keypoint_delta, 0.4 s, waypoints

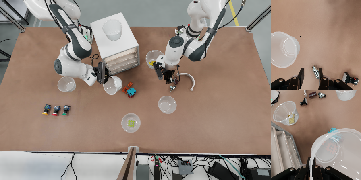R -192 812 369, 54 81 22, -4 29 -96, 7. L 207 852 348, 5 98 -18, -26 18 95, 34. Camera 1050, -2 95 31, 100 2 0

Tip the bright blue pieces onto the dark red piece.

R451516523456535451460521457 L501500500499499496496500505
